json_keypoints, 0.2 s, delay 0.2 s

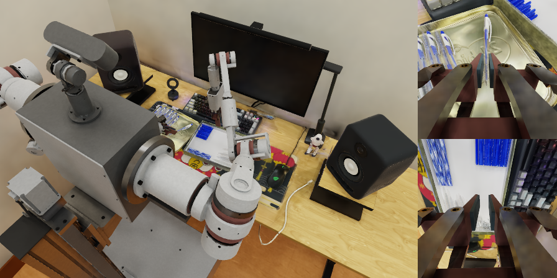R 519 -49 131, 2 -11 -99, 98 19 0, 14. L 436 154 25, 57 -31 -76, -47 -88 1, 8. Camera -233 -467 1081, 53 33 -78, 53 -85 0
{"right": {"points": [517.0, -35.5, 250.1, 502.4, -52.1, 131.0, 535.7, -45.7, 130.8]}, "left": {"points": [367.3, 191.4, 115.7, 429.2, 141.6, 24.7, 442.3, 166.1, 24.5]}}

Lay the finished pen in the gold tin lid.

{"right": {"points": [517.0, -35.5, 250.1, 502.2, -52.1, 130.9, 535.9, -45.7, 130.8]}, "left": {"points": [369.2, 190.4, 113.5, 432.9, 144.9, 22.0, 442.3, 162.5, 22.0]}}
